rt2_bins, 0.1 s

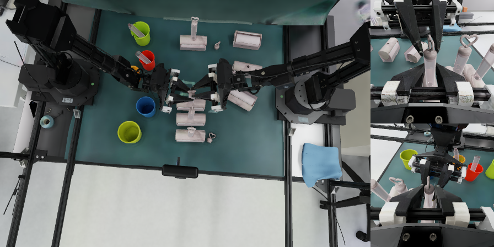R -56 -27 170, -12 90 -41, 99 14 3, 20. L -57 -17 128, -11 -98 -19, -99 12 0, 18. Camera -315 -9 901, 20 1 -98, 8 -100 1

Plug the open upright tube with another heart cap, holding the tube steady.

0 128 129 128 128 128 128 255 128 128 128 128 128 128 255
